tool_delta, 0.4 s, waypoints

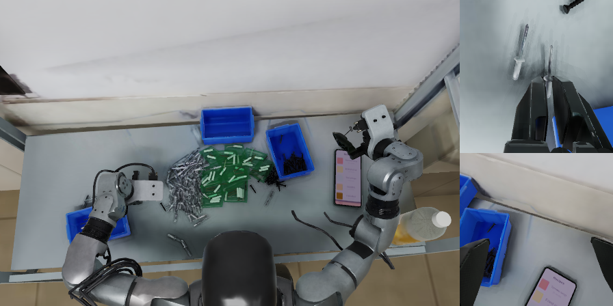R 288 793 328, -33 63 70, 91 3 41, 82. L -238 973 195, 13 99 0, 3 0 -100, 7. Camera 989, 0 95 32, 100 0 0

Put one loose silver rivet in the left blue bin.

L509499440499501500493
